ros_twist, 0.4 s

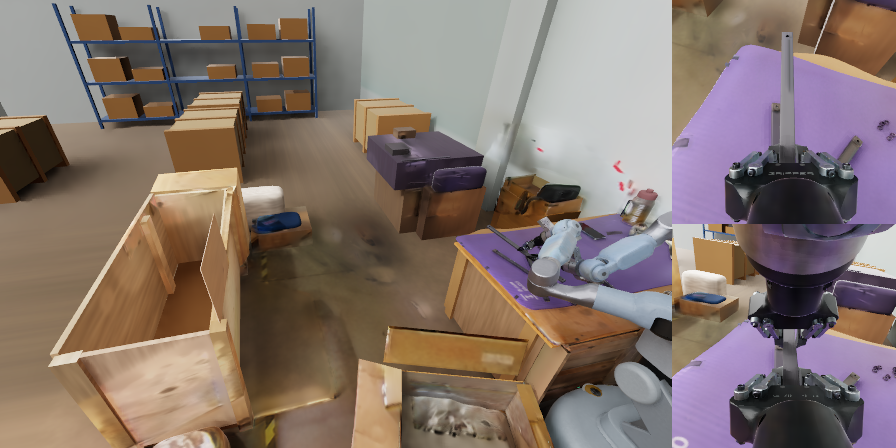R 604 122 737, 90 14 -40, 21 -97 14, 21. L 662 136 742, 61 3 -79, 22 -97 14, 21. Camera -421 1371 1718, 83 -18 -53, -22 -98 0

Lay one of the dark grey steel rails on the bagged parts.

right_twist: {linear: {x: -0.001, y: -0.002, z: -0.001}, angular: {x: 0.00, y: 0.00, z: 0.00}}
right_gripper: {position: 0.055}
left_twist: {linear: {x: -0.001, y: -0.003, z: 0.002}, angular: {x: 0.00, y: 0.00, z: 0.00}}
left_gripper: {position: 0.000}
